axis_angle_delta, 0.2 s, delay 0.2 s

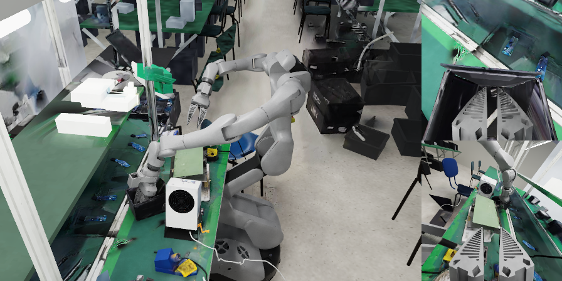R 427 -112 230, 36 74 -56, 92 -18 35, 47. L 719 294 24, 37 14 -92, 45 -89 5, 26. Camera 502 1573 1275, -8 -82 -56, -100 10 0

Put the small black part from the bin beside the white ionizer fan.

right position: 0.0 0.0 0.0; rotation: -0.53 -0.84 -0.07 0.1; gripper: 4.7
left position: -0.2 0.1 0.1; rotation: 0.73 0.49 0.47 0.9; gripper: 4.0
